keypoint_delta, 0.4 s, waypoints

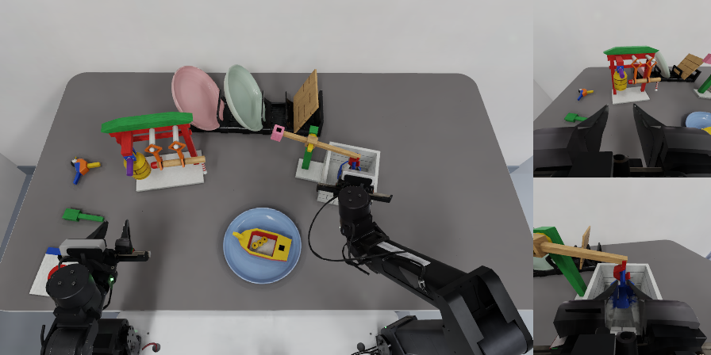R 225 756 398, 18 34 92, 98 1 -19, 14. L -311 691 233, -2 33 94, 100 0 2, 39. Camera 880, 1 89 45, 100 -1 0

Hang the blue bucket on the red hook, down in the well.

R500502498514502498487502503 L500500500504500500495500500
